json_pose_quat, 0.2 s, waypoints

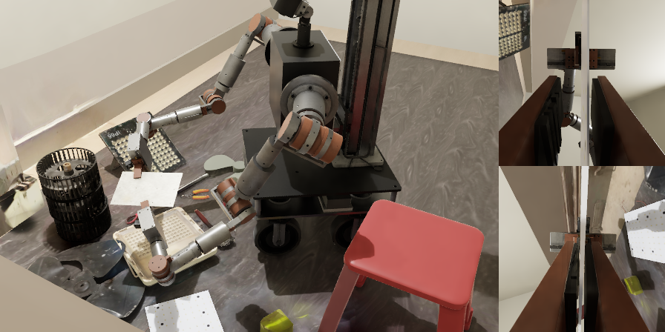R 658 74 376, 3 95 -30, -18 -29 -94, 3. L 623 206 340, 26 -94 23, 19 28 94, 16. Base. Camera 394 1518 1386, -8 -82 -56, -100 9 0
{"right": {"position": [0.658, 0.074, 0.376], "rotation": [0.592, -0.801, 0.081, 0.042], "gripper": 0.003}, "left": {"position": [0.623, 0.206, 0.340], "rotation": [0.783, 0.600, 0.161, 0.005], "gripper": 0.016}, "base": [0.000, 0.000, 0.000]}

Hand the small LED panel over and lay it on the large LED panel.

{"right": {"position": [0.659, 0.072, 0.374], "rotation": [0.591, -0.802, 0.078, 0.039], "gripper": 0.000}, "left": {"position": [0.625, 0.202, 0.343], "rotation": [0.782, 0.601, 0.162, 0.008], "gripper": 0.000}}
